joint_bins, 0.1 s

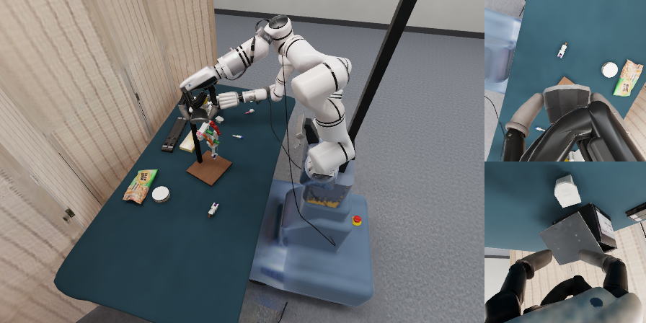R joints 46 -83 -7 -63 -67 64 -52, 532 -351 112, 59 -45 -67, 69 71 14, 31, tips 14 94 121, 4 123 151, -8 77 94, -25 82 78, -43 76 77. L joints -141 -28 -2 -83 -93 90 134, 393 237 551, 2 7 -100, 95 30 4, 50, tips 22 90 125, 44 132 144, 34 76 79, 51 74 70, 61 81 51. Camera 133 785 1053, 15 -63 -76, -97 -24 0

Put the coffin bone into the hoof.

129 124 125 130 127 126 120 98 128 128 128 128 128 128 128 128 128 128 128 128 128 128 128 128 128 128 128 128 128 128 0 128 128 128 128 128 128 128 128 128 128 128 128 128 128 128
